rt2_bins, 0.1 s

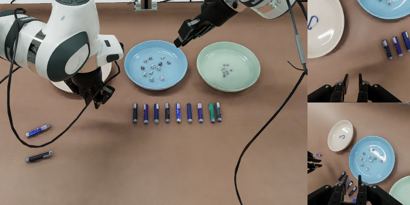R 644 -93 173, -2 59 -81, 59 -65 -49, 24. L 505 150 86, 0 2 -100, -39 -92 -2, 25. Camera -8 -2 854, 55 -1 -83, -1 -100 1

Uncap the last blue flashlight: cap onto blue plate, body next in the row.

0 122 126 130 128 131 129 184 127 134 128 128 129 123 182
